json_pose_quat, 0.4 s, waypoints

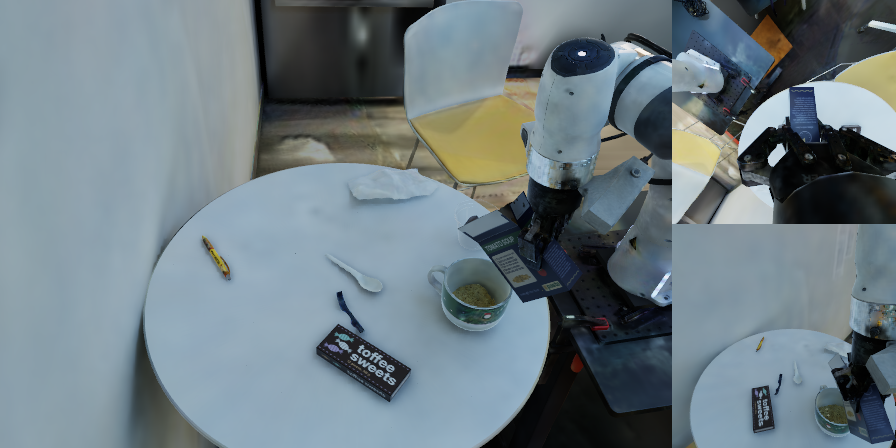R 402 191 218, -12 1 -99, 79 61 -9, 44. Camera 847 787 922, -14 -71 -69, -98 18 1
{"arm": {"position": [0.402, 0.191, 0.218], "rotation": [0.055, -0.442, -0.895, 0.021], "gripper": 0.044}}

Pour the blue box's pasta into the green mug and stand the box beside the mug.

{"arm": {"position": [0.362, 0.222, 0.195], "rotation": [0.095, -0.402, -0.911, -0.027], "gripper": 0.003}}
